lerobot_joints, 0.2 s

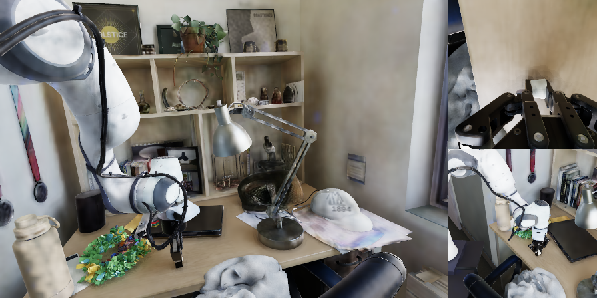R joints -8 27 9 -128 -13 155 66, 543 28 16, 0 0 -100, 83 56 0, 20. Camera 59 -393 489, 89 42 -19, 42 -91 -7
{"j1.pos": -7.8, "j2.pos": 27.3, "j3.pos": 9.4, "j4.pos": -127.6, "j5.pos": -13.3, "j6.pos": 154.7, "j7.pos": 66.2, "grip.pos": 23}

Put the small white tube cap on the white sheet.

{"j1.pos": -8.7, "j2.pos": 21.0, "j3.pos": 11.1, "j4.pos": -128.7, "j5.pos": -10.8, "j6.pos": 149.4, "j7.pos": 64.6, "grip.pos": 0}
